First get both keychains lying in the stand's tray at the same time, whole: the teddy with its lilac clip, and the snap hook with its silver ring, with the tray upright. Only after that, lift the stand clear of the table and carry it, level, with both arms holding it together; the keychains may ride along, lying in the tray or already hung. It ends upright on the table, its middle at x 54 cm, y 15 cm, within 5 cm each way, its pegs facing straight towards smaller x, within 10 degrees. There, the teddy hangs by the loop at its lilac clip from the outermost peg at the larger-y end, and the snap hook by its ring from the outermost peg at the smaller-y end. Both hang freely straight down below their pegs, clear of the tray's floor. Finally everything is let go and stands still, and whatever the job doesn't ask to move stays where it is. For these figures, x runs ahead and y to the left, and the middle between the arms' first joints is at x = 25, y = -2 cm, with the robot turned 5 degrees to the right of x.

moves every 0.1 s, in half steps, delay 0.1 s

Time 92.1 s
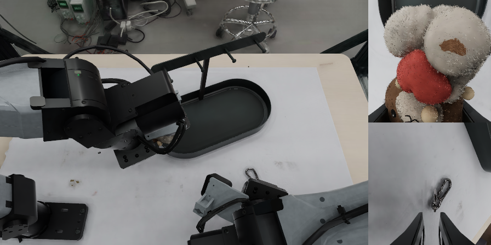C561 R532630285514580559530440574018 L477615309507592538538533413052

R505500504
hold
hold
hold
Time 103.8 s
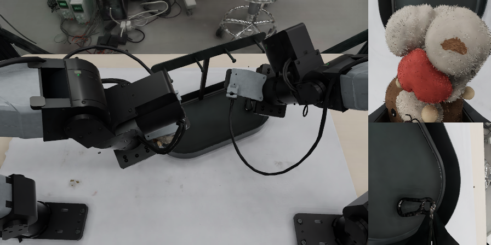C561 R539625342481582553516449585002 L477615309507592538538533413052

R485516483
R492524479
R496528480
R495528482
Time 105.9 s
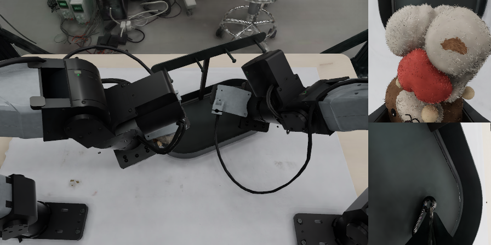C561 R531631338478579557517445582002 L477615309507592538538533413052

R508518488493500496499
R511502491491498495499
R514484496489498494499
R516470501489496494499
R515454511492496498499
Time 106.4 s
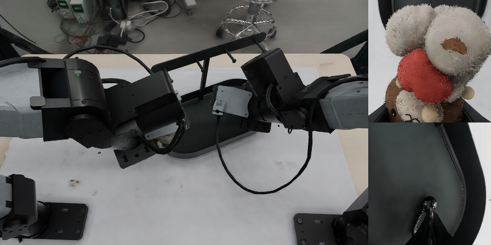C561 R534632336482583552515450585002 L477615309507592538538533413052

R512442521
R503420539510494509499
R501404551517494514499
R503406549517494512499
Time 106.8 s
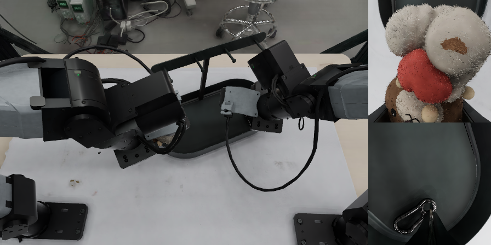C561 R539630335486588545513457589002 L477615309507592538538533413052

R499422544517494512498
R492434539518494510498
R489444534516494509498
R487446534516494509498
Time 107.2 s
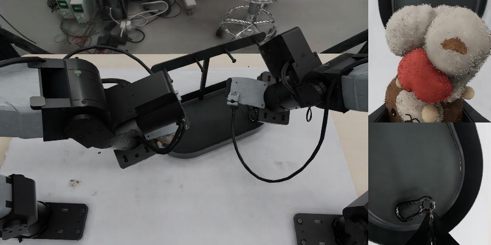C561 R541628336485588546513456589002 L477615309507592538538533413052

R487448536516496509498
R488452538516496509498
R485460539516498509498
R485468539514498509498
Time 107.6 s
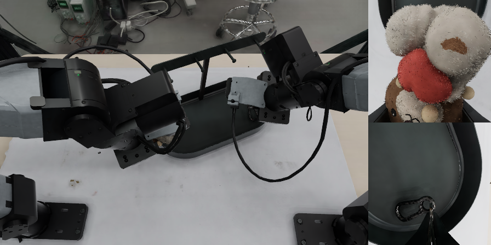C561 R540627338484587547513455588002 L477615309507592538538533413052

R484474524512498508498
R482474511510498507498
R481476500509498505498
R481480494509498505498
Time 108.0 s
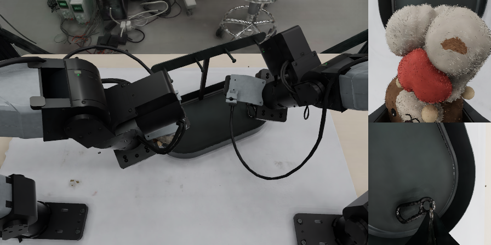C561 R539628338483586547513454588002 L477615309507592538538533413052

R482482490509498505498
R483480493511500506498
R484476497513502506498
R485474500513502506498
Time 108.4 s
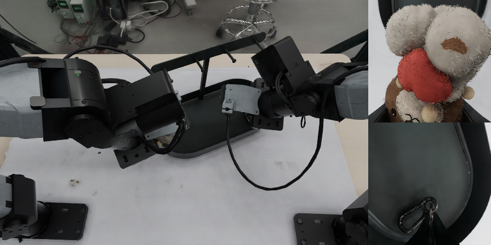C561 R537630334482587546511455589002 L477615309507592538538533413052

R489474503513504506498
R488474505513504506498
R488476505512502508498
R488476505510502507498
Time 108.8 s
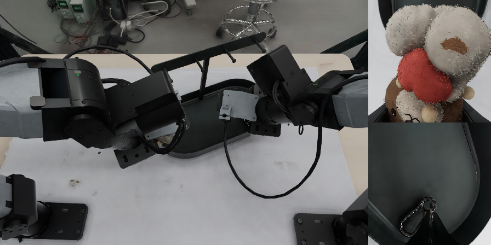C561 R536631331482587547511455588002 L477615309507592538538533413052

R489474507511502506498
R490470512511502506498
R491470514511502506498
R493470515511502506498
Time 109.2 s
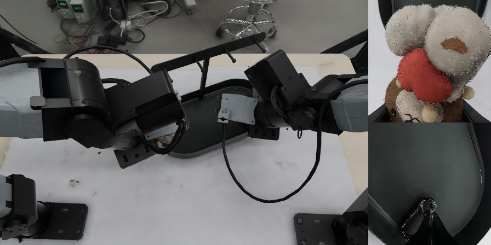C561 R535632330482587547512455588002 L477615309507592538538533413052

R493470515511500506498
R493470515511500506498
R493474515509500505498
R494482511507500504498
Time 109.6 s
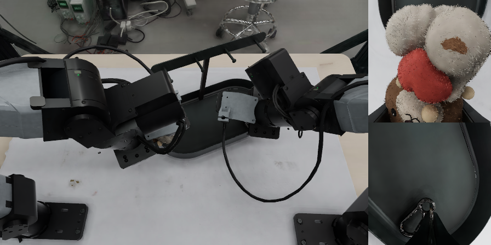C561 R535630331482585549513453587002 L477615309507592538538533413052

R495486509
R496490507
R498494506
R496494505
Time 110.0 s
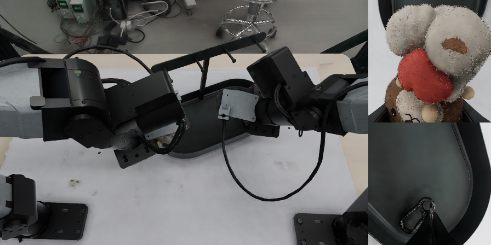C561 R535629332481584550513452586002 L477615309507592538538533413052

R497494503
R499494504
R499494504
R497496503
R497496503
R499496504
R499496504
R497496501
R497498501
hold
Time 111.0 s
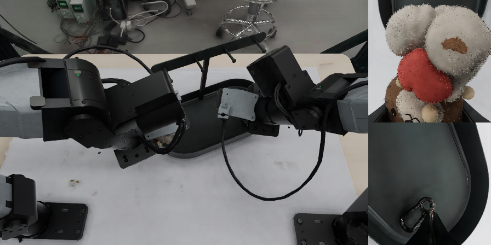C561 R534628332480584551514451586003 L477615309507592538538533413052

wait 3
R502500501493504508498
R504498499488506519498
R504498499483510528498
R502500494479510533498
R497504489476510536498
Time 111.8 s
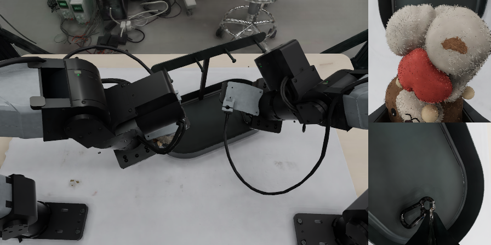C561 R536627334476584549520455587003 L477615309507592538538533413052

R496504486473510538498
R495504484473512538498
R495504482473512538498
R496504480478518537498
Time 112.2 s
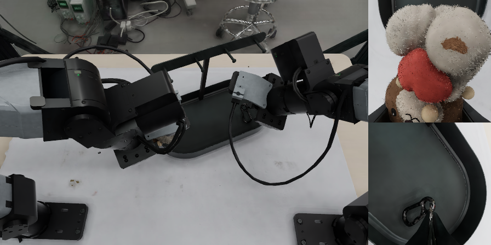C561 R536626334465583543534468589003 L477615309507592538538533413052

R498506480480522536498
R501512477478526535498
R507526471475528532498
R508528469475528532498
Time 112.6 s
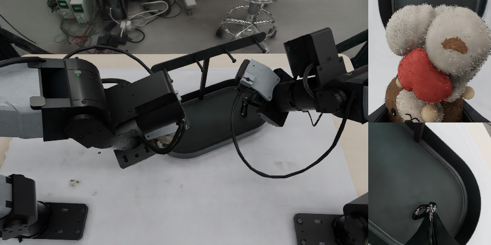C561 R536624336456577546548477585003 L477615309507592538538533413052

R510528468475528532498
R510528469475530532498
R509528471475530532498
R509528471473530531498
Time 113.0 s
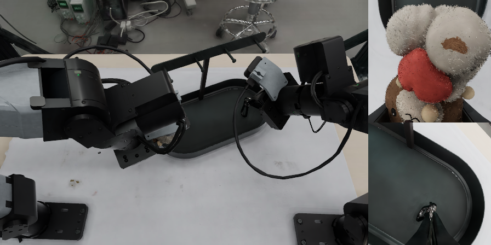C561 R537623335452572549562489577003 L477615309507592538538533413052

R510528474473530531498
R510528474470528528498
R512528474466528527498
R512528476464528527498
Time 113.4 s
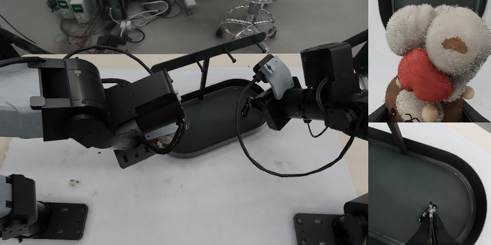C561 R538623335450569551573503568003 L477615309507592538538533413052

R512528476463528524498
R509530478463526524498
R508528482463526524498
R507526485462526526498
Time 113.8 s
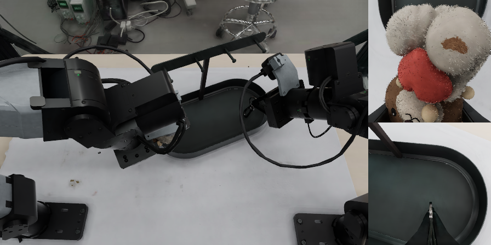C561 R539624335449570550581519556003 L477615309507592538538533413052

R504526487461528525498
R501522490458520520498
R499524489455512515498
R497520495455504511498
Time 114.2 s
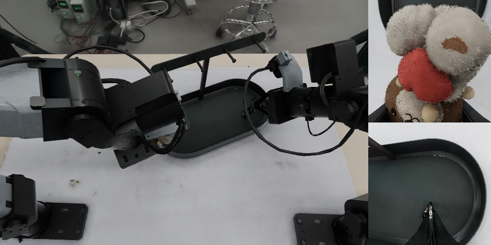C561 R541626335449573545584532543003 L477615309507592538538533413052

R494514498457498511498
R489510503459496510498
R487510502461494511498
R487512502461494511498
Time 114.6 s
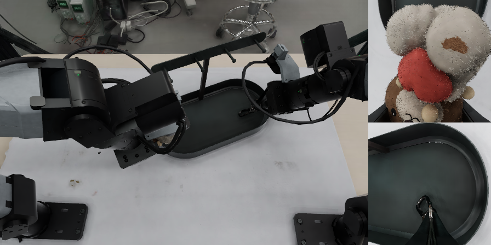C561 R540628336448582525584543532003 L477615309507592538538533413052

R489514503462492509498
R487514502462492509498
R487514502462492509498
R487514500472486508498
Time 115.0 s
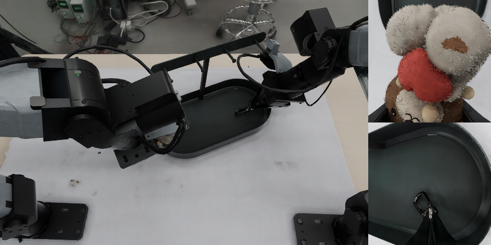C561 R540629337447584509583549525003 L477615309507592538538533413052

R490516499484480505498
R490516497494472505498
R491520495501466503498
R490522493504462501498
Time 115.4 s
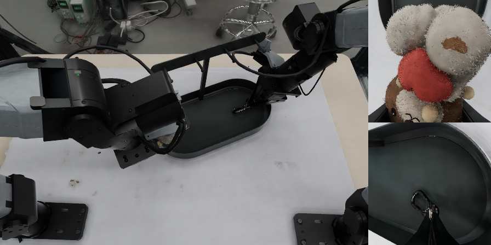C561 R538630339447585498580551532003 L477615309507592538538533413052

R490524491504460499498
R493522489503472499498
R493518487498482499498
R495516484496490499498
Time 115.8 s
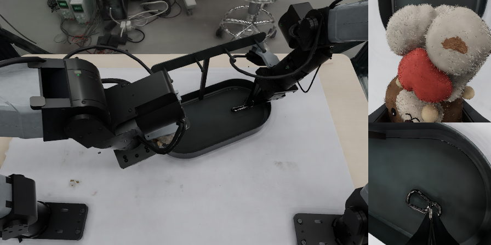C561 R538631340448585495575548545003 L477615309507592538538533413052

R494516486494492500498
R495516484492494500498
R497516484492496500498
R496512486494498500498
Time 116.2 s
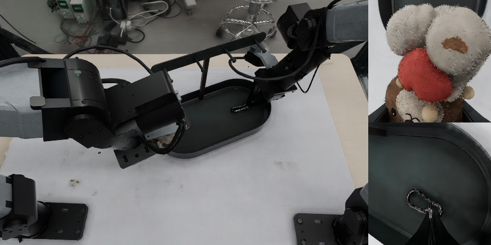C561 R538632339449586493574548546003 L477615309507592538538533413052

R497506491
R499506491
R500506494
R500504494
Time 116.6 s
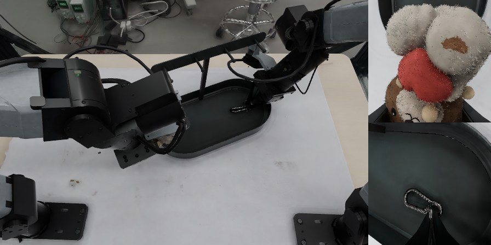C561 R537633339449586492574548547003 L477615309507592538538533413052

R500502494
R500502494
R500502494
R500502494
R499502496
R499502496
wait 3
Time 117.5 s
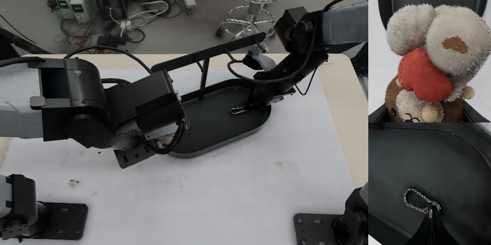C561 R537633338449585491574549546003 L477615309507592538538533413052

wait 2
R500500500500500500514
R500500500500500500513
R500500500500500500509
hold
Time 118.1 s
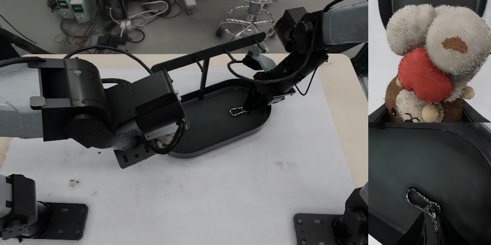C561 R537633338449585491574549546014 L477615309507592538538533413052

hold
hold
R506490500
R512480502
R521470507502502501515
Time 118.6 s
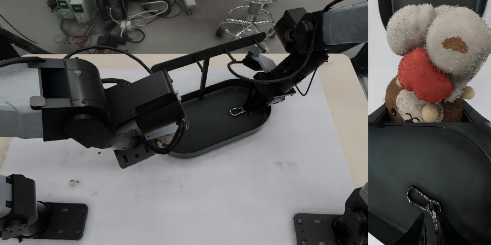C561 R538633336449585488574550545014 L477615309507592538538533413052

R524458518508504502515
R539440529520516502508
R549422536532528504500
R549426532535534501500
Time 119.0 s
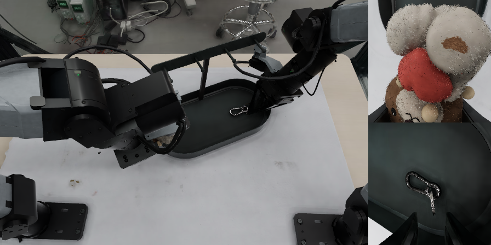C561 R541630336448585490575550542029 L477615309507592538538533413052

R543448524530538499500
R536470520532532493500
R538480520534526486500
R534486525539522483500
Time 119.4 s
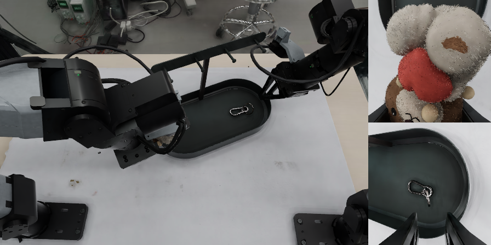C561 R546622339447584514580543541029 L477615309507592538538533413052

R530492530541520482500
R525500527540518479500
R517504524538516478500
R515502519526514483500
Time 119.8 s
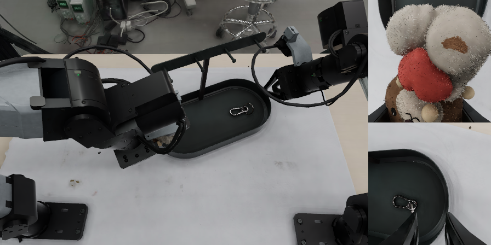C561 R548622344455580540586526544029 L477615309507592538538533413052

R517500518524516484500
R516498522530516484500
R514494521529514486500
R517496520530516484500
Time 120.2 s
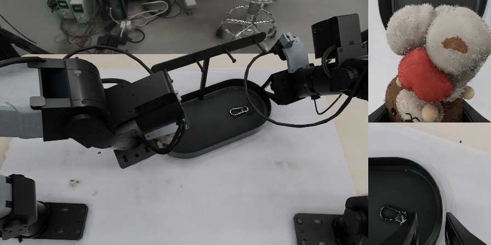C561 R548624345461576551588515545029 L477615309507592538538533413052

R517496524532516485500
R517496520529516486500
R519494514518514489500
R519490512511512493500
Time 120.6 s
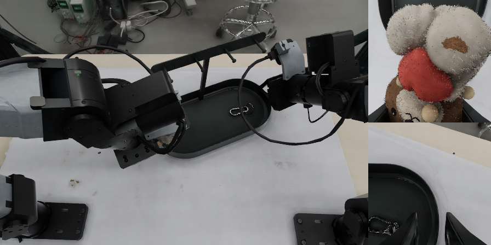C561 R547625347465571561590506544029 L477615309507592538538533413052

R517484514508510494500
R513482512508510496500
R511482512509508497500
R511482512509508499500
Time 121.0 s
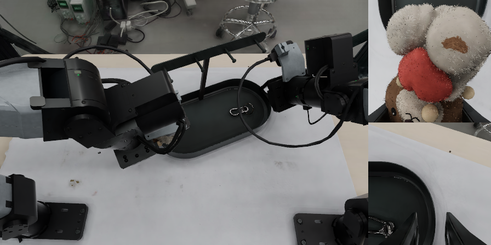C561 R549625347468571563591503542029 L477615309507592538538533413052

R508486509507506498500
R506492506503506499500
R503496503
R501496503
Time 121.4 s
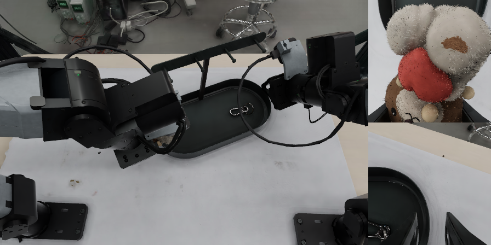C561 R550624348471570566592501540029 L477615309507592538538533413052

R499496502
hold
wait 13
L528498511501498498500
L556494522504496495500
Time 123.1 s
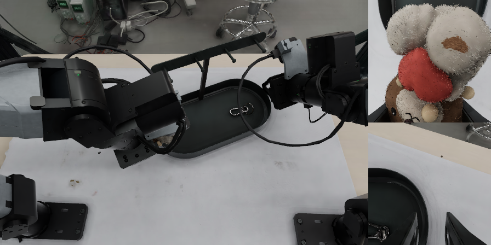C561 R550624349471569566592501539029 L477615309506592538538533413052

L580490532507492492500
L589484536508490488500
L589482538510486488500
L587482538510486488500
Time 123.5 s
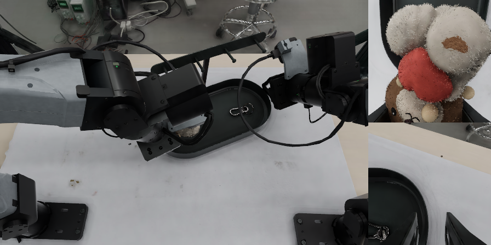C561 R550624348471570566592501539029 L490615315508591540541534415052

L571498539509486486500
L559512538507488485500
L525536535502490488500
L499552535497490491500
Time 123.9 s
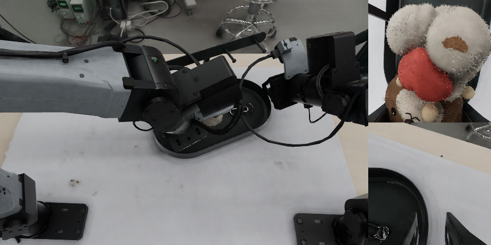C561 R550624349471570566592501539029 L500616320513589544547533418052

L482564532493492496500
L477574520489496503500
L503564516488500505500
L522556515487500507500
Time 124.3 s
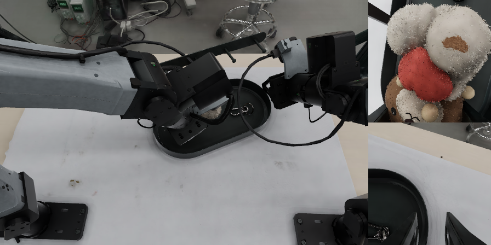C561 R550624349471569566592501539029 L499624326514589543553530420052

L537546516489500507500
L550534520490500505500
L545530516486496510500
L536532513483494515500
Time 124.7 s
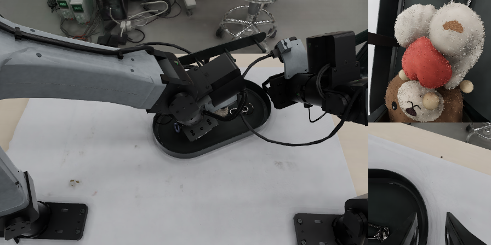C561 R550624349471569566592501539029 L506628330510591541551530420052

L523526505484494510500
L514520502489494503500
L506508500494496500521
L508502502497496497521
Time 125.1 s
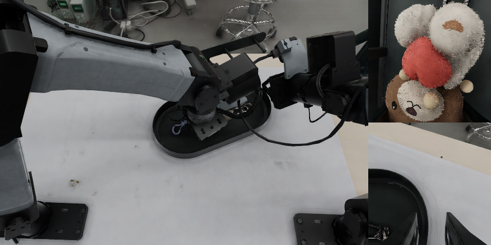C561 R550624349471569566592501539029 L508631330505593536550529418062

L506504502496496499511
L504504501
L503504503
L501504503
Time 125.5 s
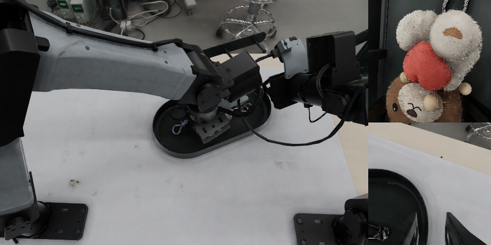C561 R550624349471569566592501539029 L508631330505594535552527419072

L499474491510496501500
L496444480521494500500
L491428476530490497495
L493414470535486488495
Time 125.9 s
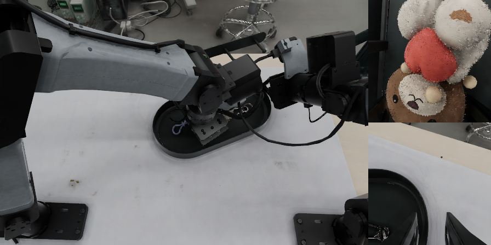C561 R550624349471569566592501539029 L507630328501593537553531421071

L473426466532476479493
L449454461525468474493
L438476457519462472493
L442482459518462468493
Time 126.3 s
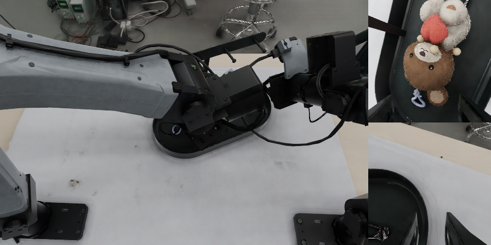C561 R550624349471569566592501539029 L502621321505587549566534433061

L447482460519460466493
L448484465519460466493
L450486472520458464494
L450488478518458464500
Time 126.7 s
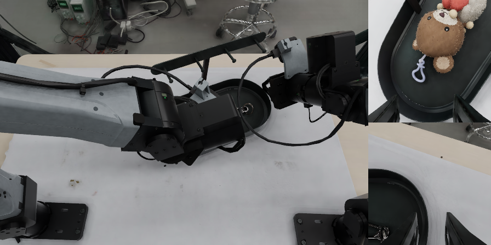C561 R550624349471569566592501539029 L495620314508583556581527449051

L454490487519456466493
L456490493520456471495
L458494501520454477493
L455496505518452483493
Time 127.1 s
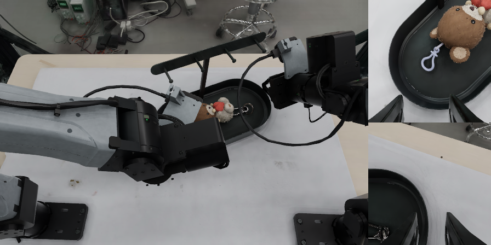C561 R550624349471569566592501539029 L490619312506578562594517469043

L456500513517450485493
L460504519517450485493
L469504526519450485493
L475500532519452485495
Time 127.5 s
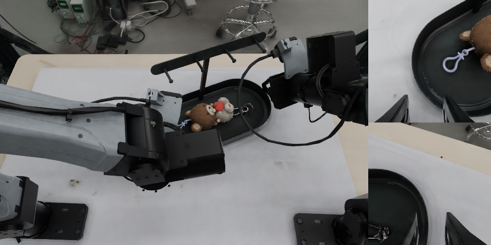C561 R550624349471569566592501539029 L483621312493575566599514494032

L487494527517466486500
L487492527517468486500
L486492525516470490500
L486496525513470492500
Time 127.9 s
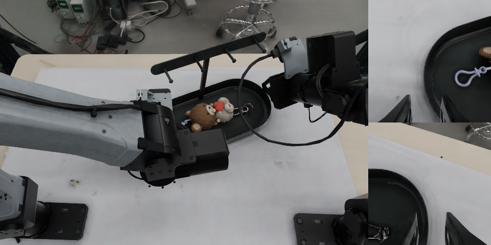C561 R550624349471569566592501539029 L481622316484572567599509514030

L490494520513480493500
L490494518513482493500
L490494520512482495500
L487494521512480495500
